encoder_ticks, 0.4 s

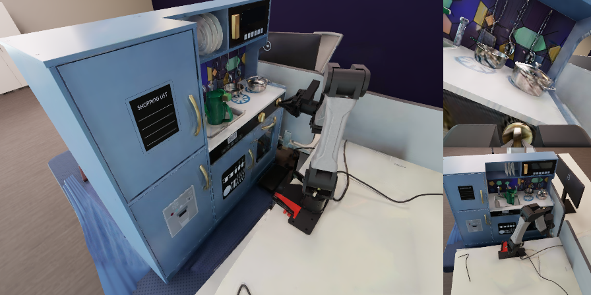R joints -70 113 38 87 -72 -12, 281 -311 124, 100 4 7, 1 -91 40, 8. Camera -58 464 599, 51 -56 -65, -77 -64 -6
1250,3330,2486,3036,1231,1915,8

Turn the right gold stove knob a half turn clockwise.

1263,3320,2464,3018,1397,2413,0
